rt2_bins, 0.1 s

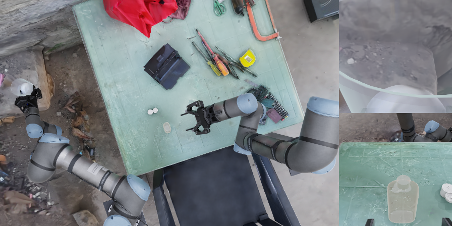R 315 29 122, 0 82 -58, 100 -1 0, 64. L 758 801 -348, 82 9 -56, 10 -100 -1, 74. Camera 382 38 1694, -1 3 -100, -32 -95 -2

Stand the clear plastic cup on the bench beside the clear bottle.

0 128 128 128 128 128 128 69 133 116 150 129 132 112 157
